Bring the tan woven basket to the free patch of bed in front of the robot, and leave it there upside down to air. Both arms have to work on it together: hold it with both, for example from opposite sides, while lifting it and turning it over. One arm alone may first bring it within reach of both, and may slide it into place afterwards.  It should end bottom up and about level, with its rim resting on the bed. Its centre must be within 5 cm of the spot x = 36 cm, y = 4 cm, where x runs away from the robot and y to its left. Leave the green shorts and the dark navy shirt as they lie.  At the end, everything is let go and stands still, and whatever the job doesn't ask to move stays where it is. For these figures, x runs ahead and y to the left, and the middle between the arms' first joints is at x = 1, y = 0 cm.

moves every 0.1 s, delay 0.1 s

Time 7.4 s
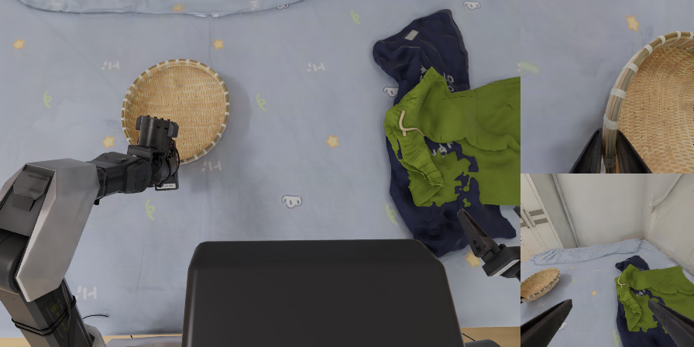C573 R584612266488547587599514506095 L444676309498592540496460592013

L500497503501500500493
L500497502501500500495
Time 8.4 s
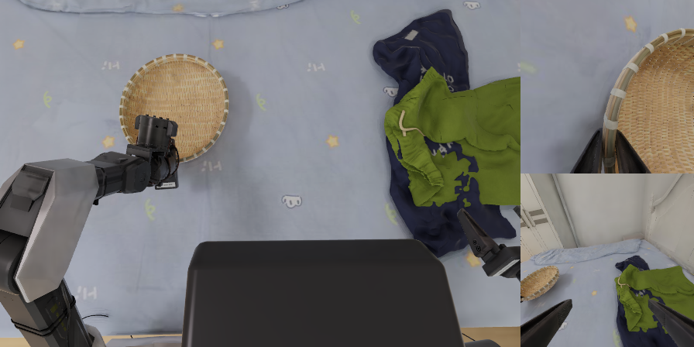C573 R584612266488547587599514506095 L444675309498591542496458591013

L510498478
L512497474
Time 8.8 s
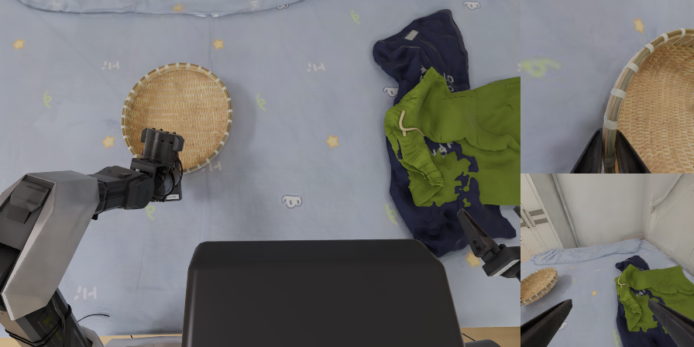C573 R584612266488547587599514506095 L448675300497591541496459591013

L511498477
L507499486
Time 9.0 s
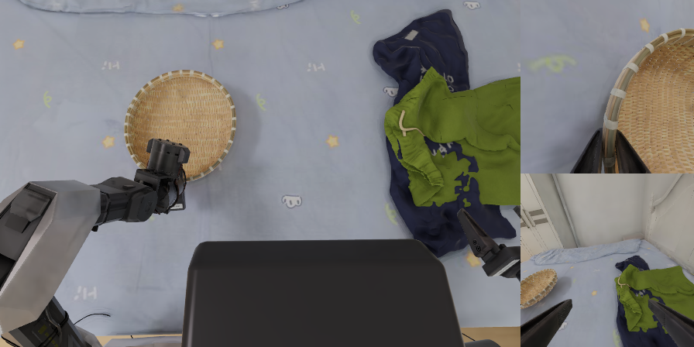C573 R584612266488547587599514506095 L450675295498591541496459591013

L506499490
L505500490
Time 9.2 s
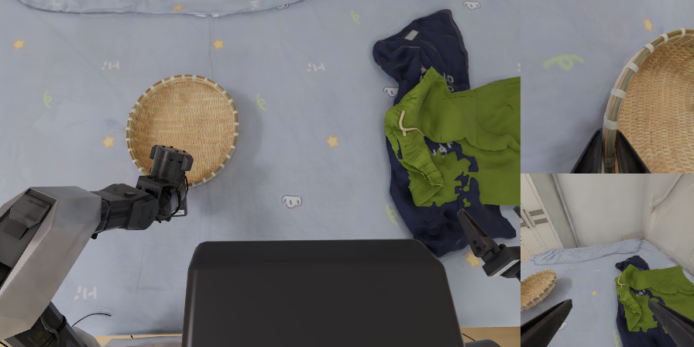C573 R584612266488547587599514506095 L451675294498591542496458591013

L506501488
L505501490
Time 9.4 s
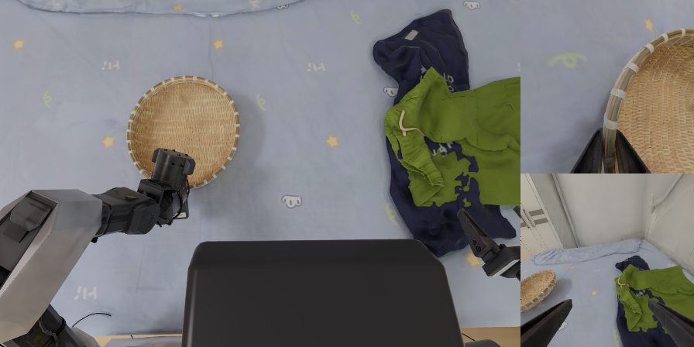C573 R584612266488547587599514506095 L452675291498591542496458591013

L504501491
L504500493
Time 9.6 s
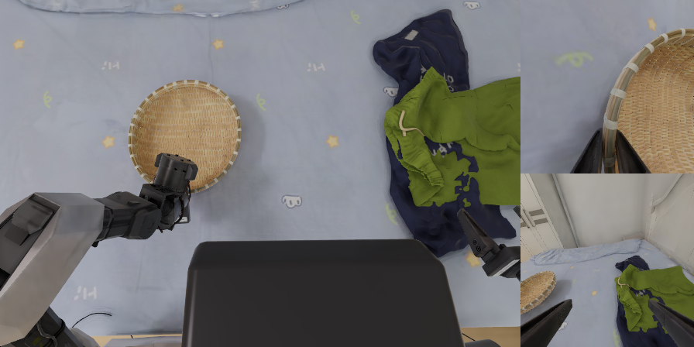C573 R584612266488547587599514506095 L452675290498591542496458591013

L504501492
L504501492
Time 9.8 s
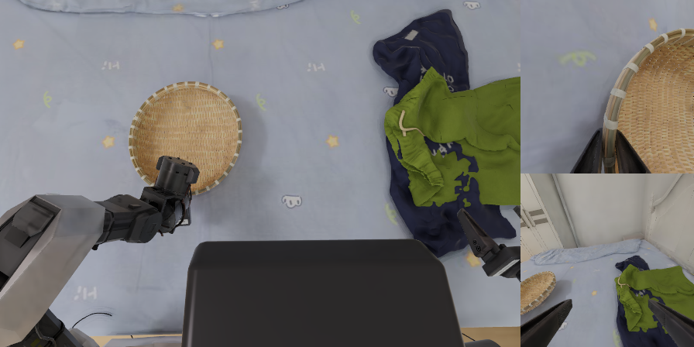C573 R584612266488547587599514506095 L453675288498591542496458591013

L502501495
L501500498
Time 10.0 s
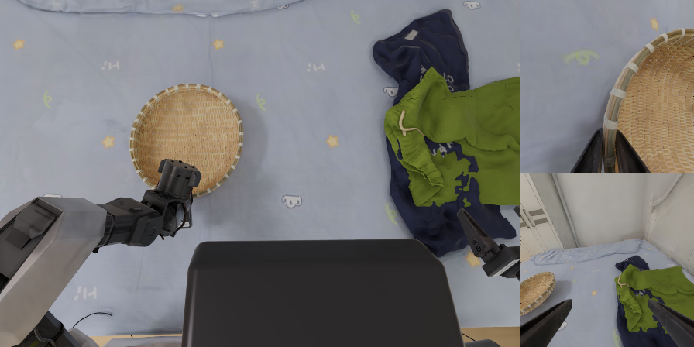C573 R584612266488547587599514506095 L453675287498591541496459591013

hold
hold
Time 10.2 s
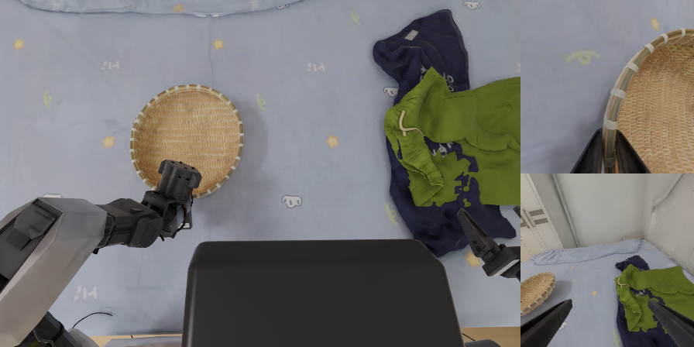C573 R584612266488547587599514506095 L453675287498591542496458591013

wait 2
L501501499500500500538
L500501499500500500538
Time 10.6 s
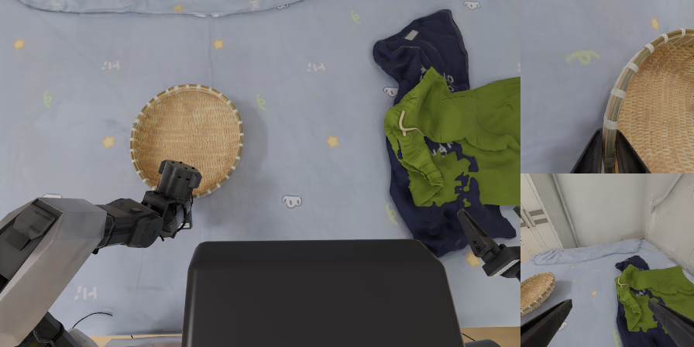C573 R584612266488547587599514506095 L454675288498590543496457590023

L500502498499500500527
L499503496498500500507
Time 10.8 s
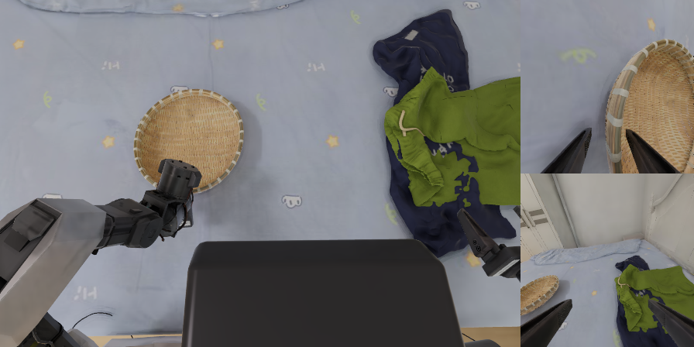C573 R584612266488547587599514506095 L454674288498590544495456590049

L499503497
L500502498
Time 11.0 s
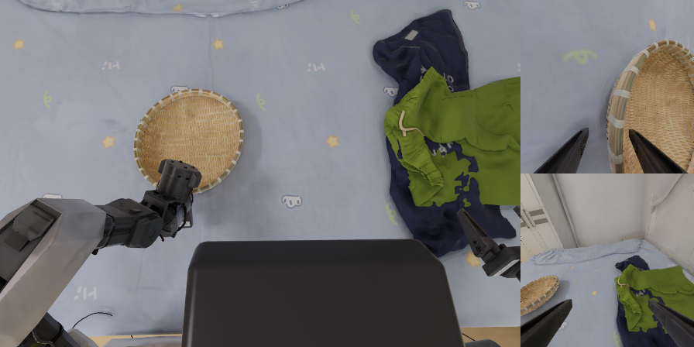C573 R584612266488547587599514506095 L454674288498590543495457590050

L500502498
R495498511498499503500 L500491494
R491496522497499507500 L500480490
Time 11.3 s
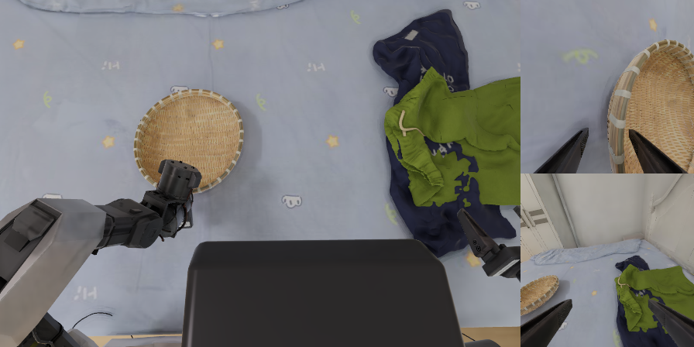C573 R583611267488547587599515506095 L453675287498591541495458591050

R485497532495497509500 L498472490502503500500
R482500535493496510500 L495471493504506500500
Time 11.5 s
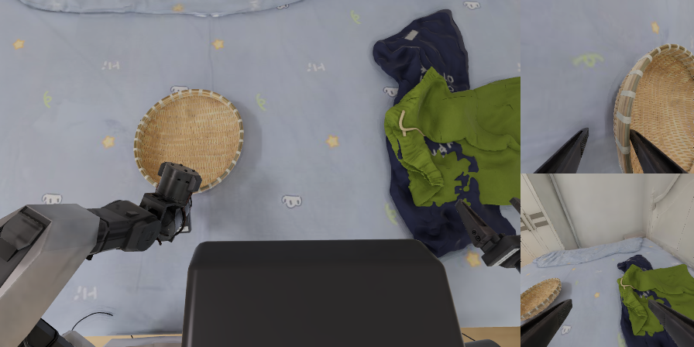C573 R581610272483548586597521507095 L453670284498591541497459591050

R483502531494496508500 L494476494504505500500
R481504530494496508492 L488481495505508500500
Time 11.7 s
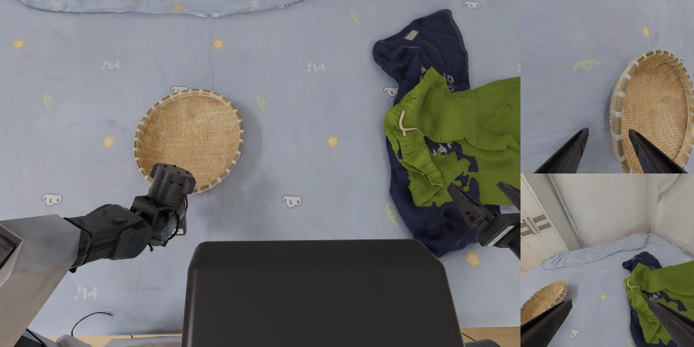C573 R578610279478550584596527508095 L452666283499590543500457590050

R477505530493495509492 L483483496507512501500
R480504526495495508495 L482486498507509500500
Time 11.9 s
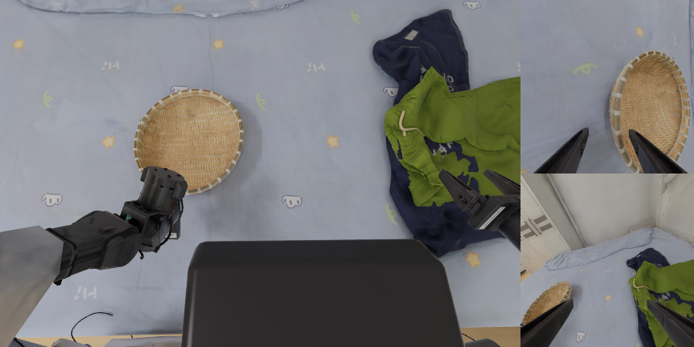C573 R574610284473551581594534510088 L450664281503589546510454588050

R479508525494495507495 L482488501507509499506
R476509526493494508500 L480491503508511500506
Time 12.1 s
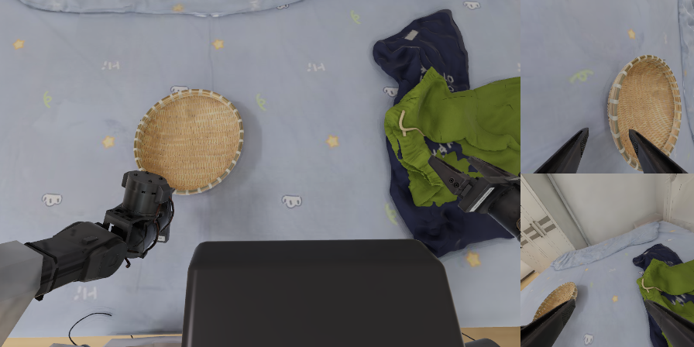C573 R570611288468552579592539511086 L447662281508587548517451586052

R477507522495494507500 L481493503507508500500
R476511521494495507495 L481495503506508500500
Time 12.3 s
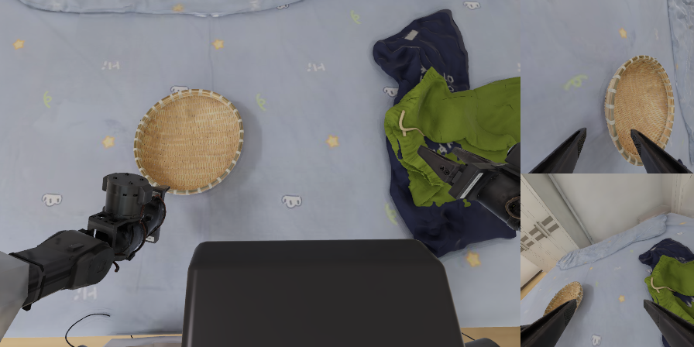C573 R566611293462553576589544514083 L444661282511585552523447582055

R471512521493494508495 L481495505506511499500
R473510521494494507500 L481496506506508500500
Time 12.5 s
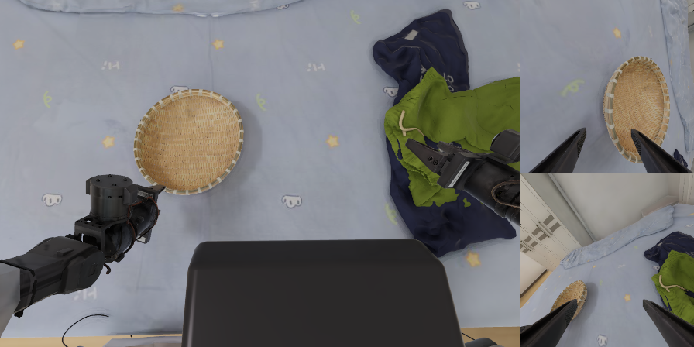C573 R561612296456553572586549515079 L441660282517583553530444577055

R472514519494494507494 L480497507506507500500
R469514518494494507495 L481497507506510499500
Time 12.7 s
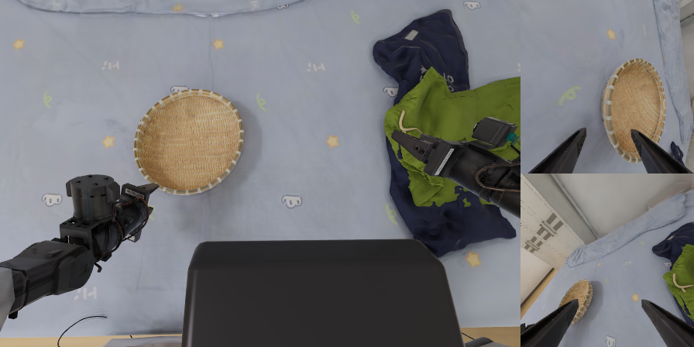C573 R556614300451554569583554516077 L438659283521581555535441573055

R469514516493494507500 L480498507506509499500
R467516515493494507495 L480499509506508499506
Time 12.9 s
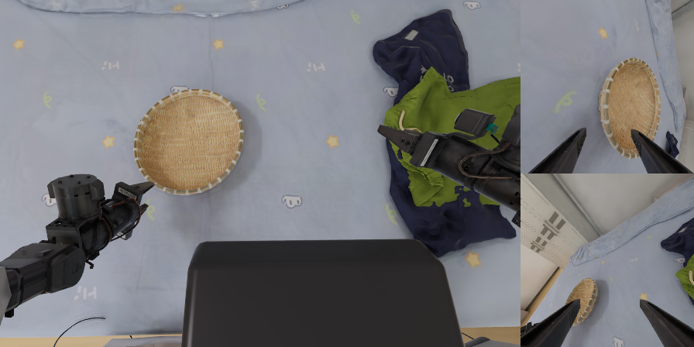C573 R550616303446554565579559517075 L435658285527578557540437567055

R466517514493494507495 L480501509505509499506
R466517513493494506500 L480501510504509499500
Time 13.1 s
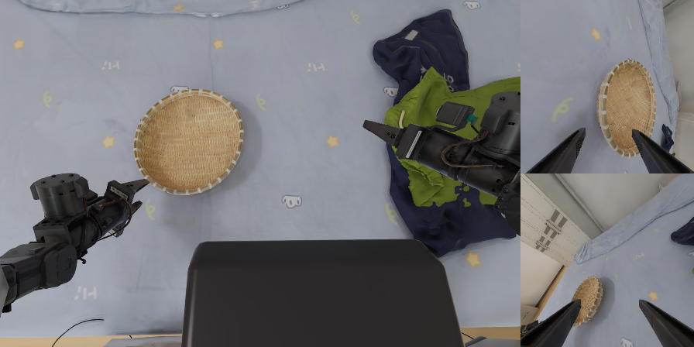C573 R544619305441554561575563517070 L433658286533575557544434561060

R466518512493494506500 L481500512504509499500
R464519510492494506500 L482501512504509498500
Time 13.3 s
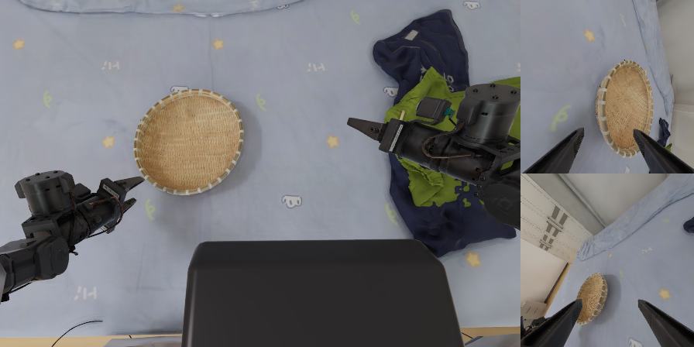C573 R538621308437553556572567517070 L430658288538573557548432555061

R464521509492494506500 L482501512504509498500
R464522507492494506495 L482502513504509498500
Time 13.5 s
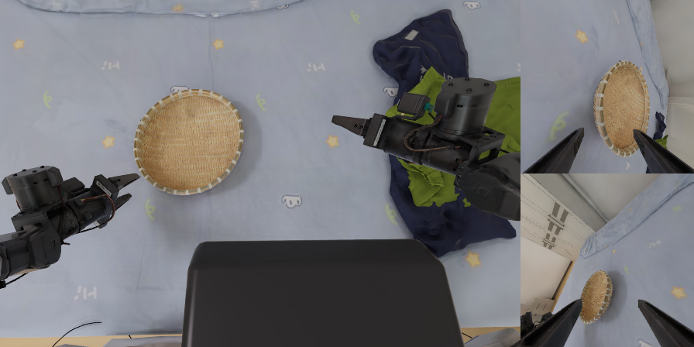C573 R532624309433553551568571516070 L427658290544570556551429549061

R465524506492494505495 L483502514504510497500
R464524505492494505500 L483503514504510497500
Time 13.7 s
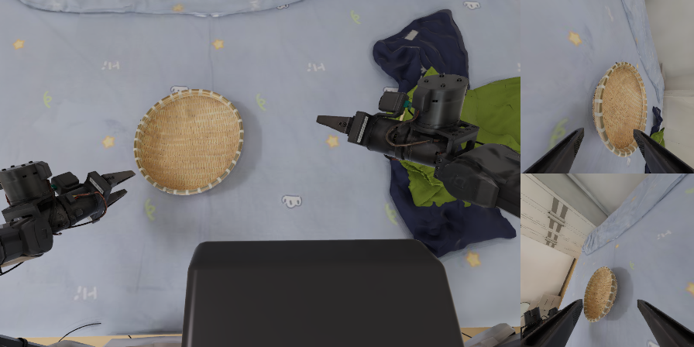C573 R525628310429553546565574515066 L425657292550567555553426542061

R465525504492495505500 L483504515503510497500
R465526502492495505500 L484504516503510496500
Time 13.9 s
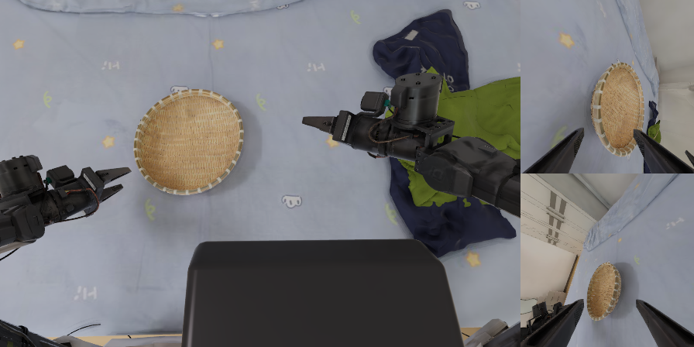C573 R519631311425552541562578513066 L422657294556565552555424536061

R466526502492495505500 L485503516503510496500
R467528501491495504500 L485504516502510496500
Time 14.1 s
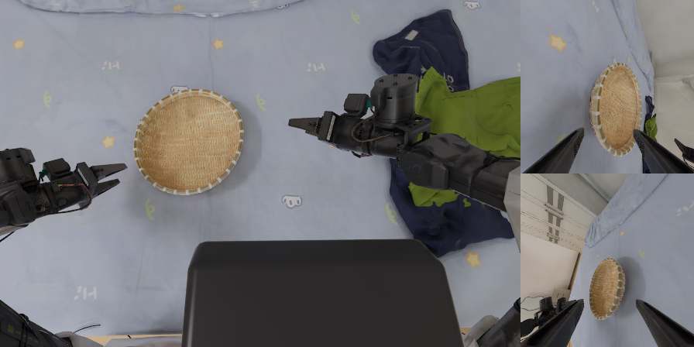C573 R513635312422551536558580511066 L420657297562561549555422529061

R469530501491496504500 L486504517502510496500
R470530500491496504500 L487505518502510496500
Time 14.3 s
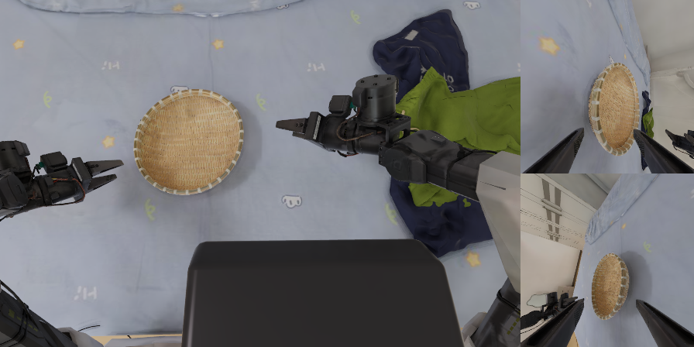C573 R507640312420551532556583508066 L418657299567559545555420523061

R473531499492496503500 L488506518502510495500
R477529499493497502500 L490506517501509495500
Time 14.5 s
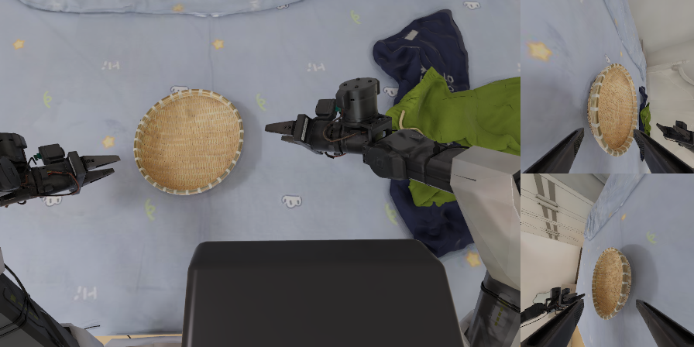C573 R502645312418550527553584505066 L417657302572556541554418516061

R481526499493498502500 L490506515501507496500
R484521499494498502500 L492506512501505497500
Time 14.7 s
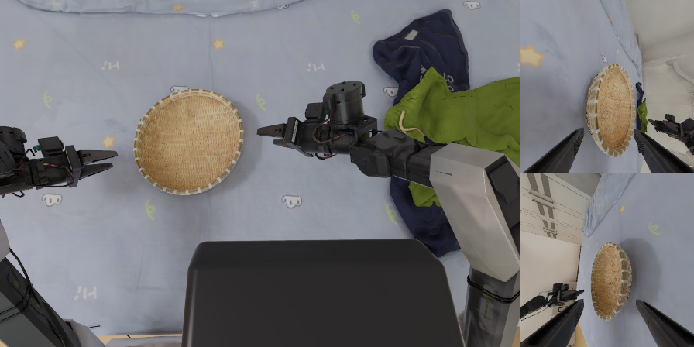C573 R499650312417551524552585501066 L415658305576553537553416513061

R489514500497499501500 L494505508500503498500
R492512500497499501500 L496504506500503499500
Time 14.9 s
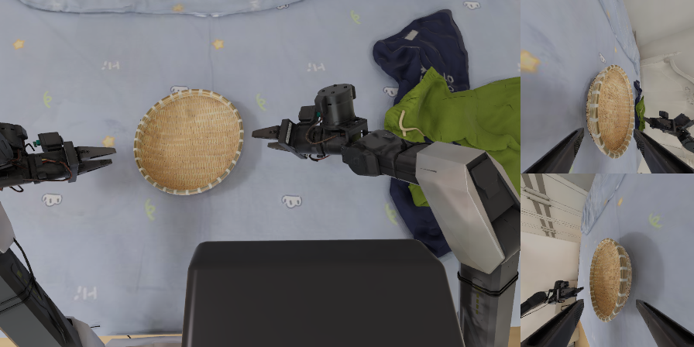C573 R497653312417551522552586500066 L415658306578552536552415511061

R493511500497499501500 L496502506500504499500
R494509500 L496502507501503499500
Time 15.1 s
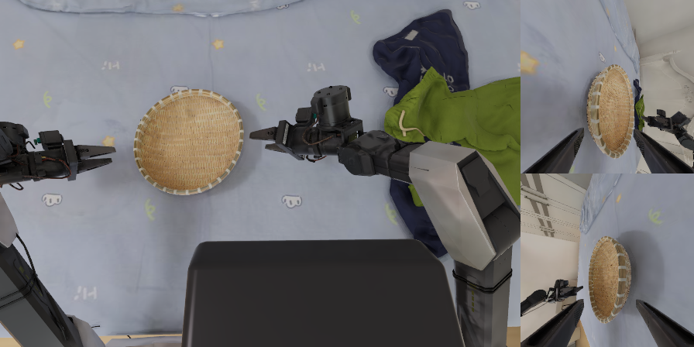C573 R496654313416550521551586499066 L414658307579552533552415509061

R495510499498500501500 L496503506501502498500
R494508499498500501500 L497503505500502499500
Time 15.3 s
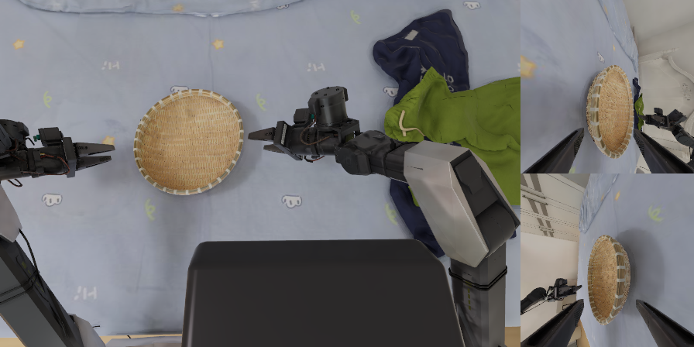C573 R495656313416550521551586497066 L414658308580550532551414508061

R494508499498499501500 L497503505500502499500
R494508499497499501500 L497503505501503499500
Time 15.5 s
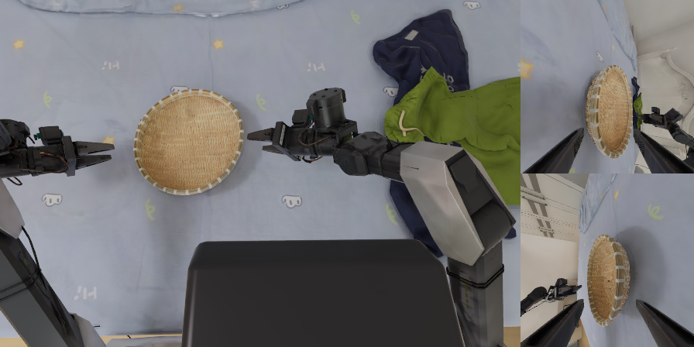C573 R494657313416550520550586497066 L413658309581550531550414507061

R496506499 L498503503
R498504499 L498503503
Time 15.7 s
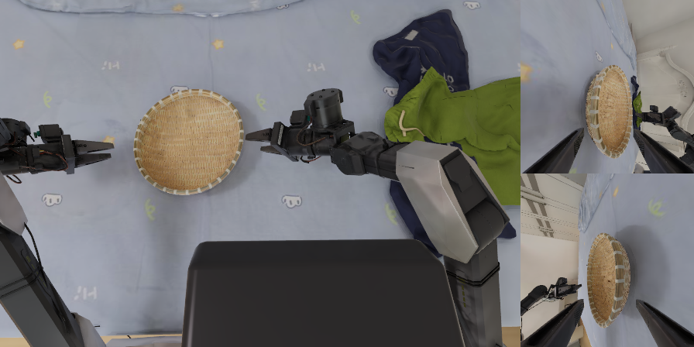C573 R493658313415550519550587496066 L413659310582549530550413506061

R499501499 L499501501
R499500499
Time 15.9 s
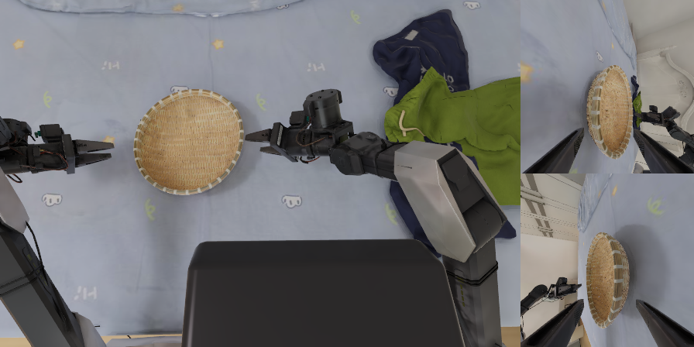C573 R493658313415550519550587496066 L413659310582549530550413507061

hold
hold
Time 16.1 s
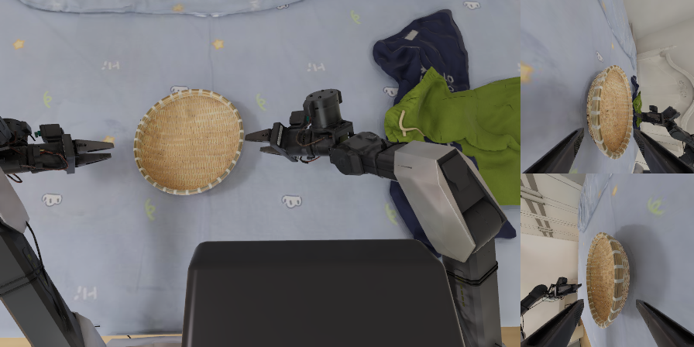C573 R493658313415550519550587496066 L413659310582549530550413506061

R495508503 L506507506
R491516507 L511515510
R486527508 L520524511
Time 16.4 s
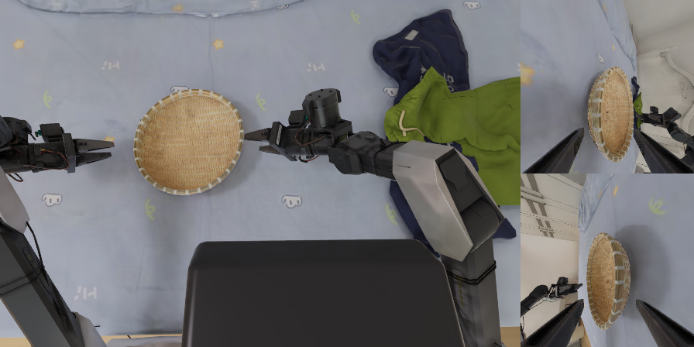C573 R492660314415549519549587496066 L414662312581549531550414507061

R483532506 L522526509
R484528504 L519521506
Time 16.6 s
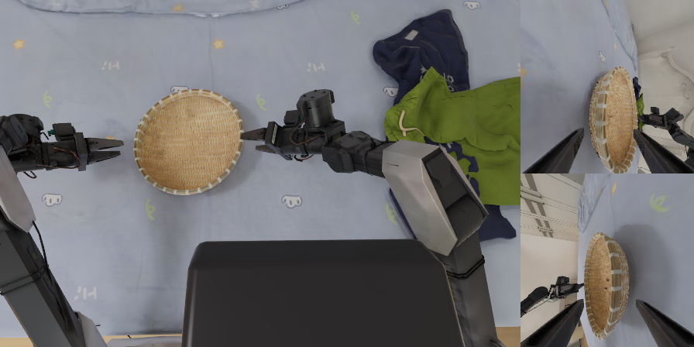C573 R489665316415549519549587496066 L418667314582549531549413507061

R485523503 L516517504
R486519503 L514515504
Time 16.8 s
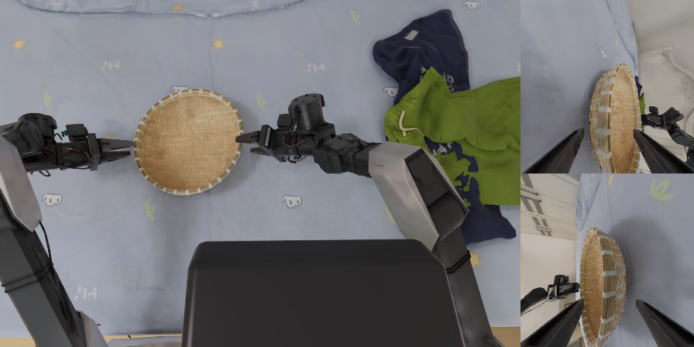C573 R486669316415549518549587495066 L421670315582548531549413506061

R487516502 L514513503
R489514502 L512510503
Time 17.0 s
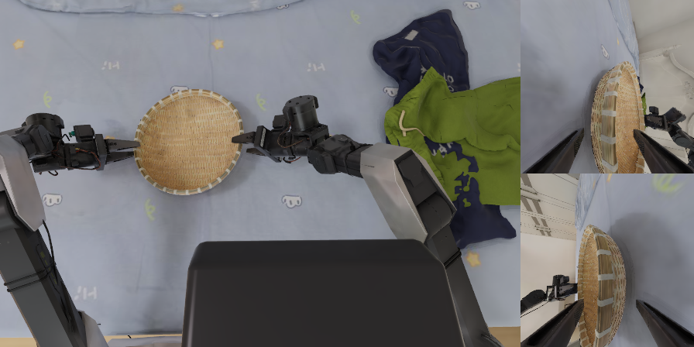C573 R483671317415549518549587496066 L423673316582548531549413506061

R492513501 L509508502
R495509501 L506506501
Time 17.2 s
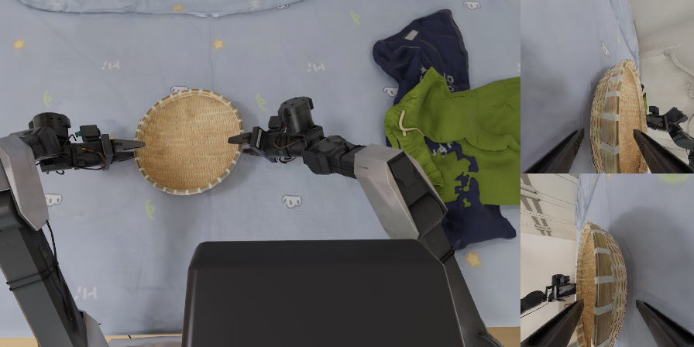C573 R482673317415549518549587496066 L425674317582548530549413506061

R496507501 L505505501
R495506501 L505505501
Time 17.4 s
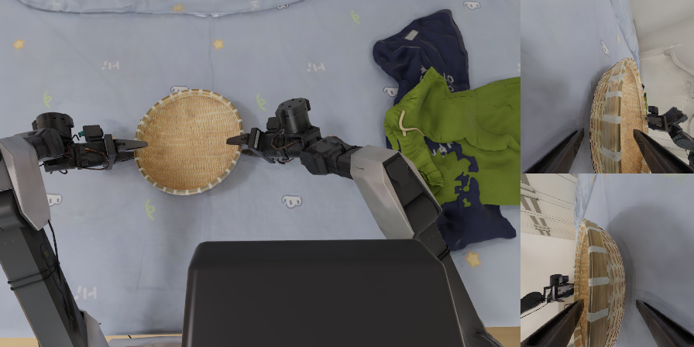C573 R481674318415549518549587496066 L426675317582548530549413506061

R494506501 L507505501
R493507501 L507506501
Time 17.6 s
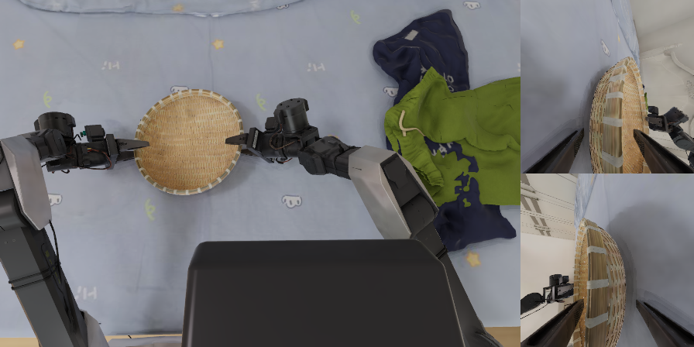C573 R480675318415549518549587496066 L427676317582548530549413506061

R495506501 L506505501
R498504500500500499494 L504503501500500500494
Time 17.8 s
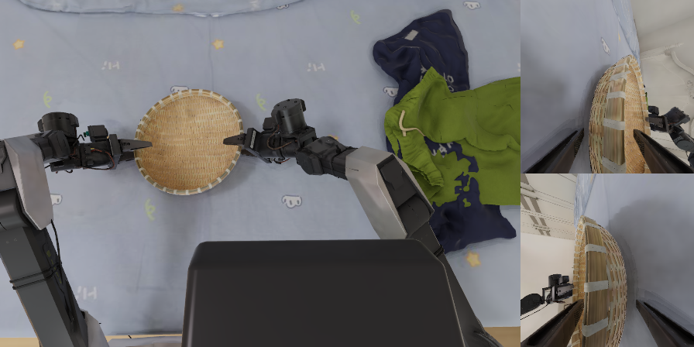C573 R479675318415549518549587496066 L428676318582548530549413506061

R500503500500500499494 L502502500500500500494
R500501500500500500488 L501501500500500501488
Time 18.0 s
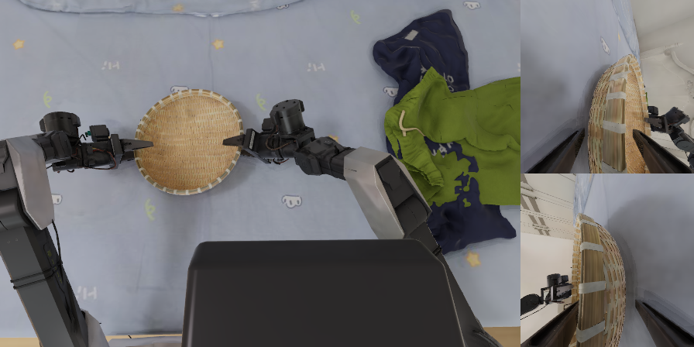C573 R479676318415549518549587496061 L428676318582548531549413506056

R500500501500501500488 L500501500500500501488
R500501500500501499488 L501501500500500500488
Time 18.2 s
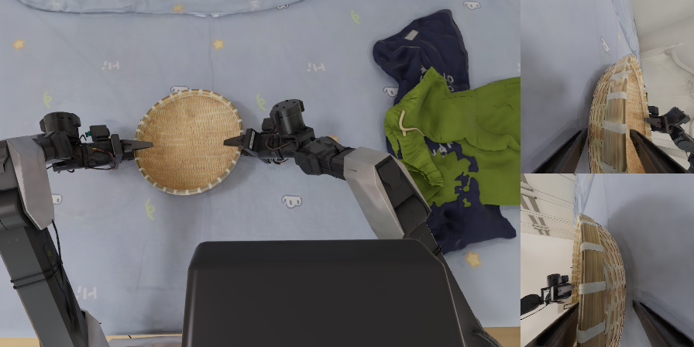C573 R478676318415549518549587495051 L428677318582549530550413506047

R500500500500500500488 L501500499500500500488
R499500500500500500488 L501500499500500500488
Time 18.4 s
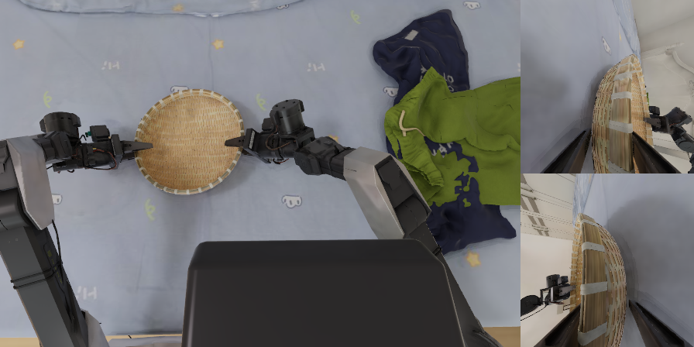C573 R479676318415550518550587495044 L428677318581549531550414506040

R500500501500500500488 L501500500500500500488
R500501500500500500494 L501500500499500500494
